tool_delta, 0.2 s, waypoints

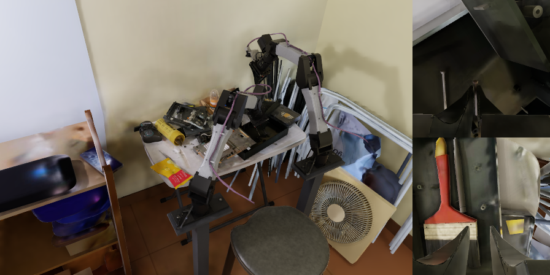R 272 779 1426, -36 85 39, 74 1 67, 21. L 283 907 1192, 32 81 49, 87 -46 20, 3. Camera 930, 0 63 77, 100 0 0

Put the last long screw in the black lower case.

R500500500500500500500 L486489508503498503497
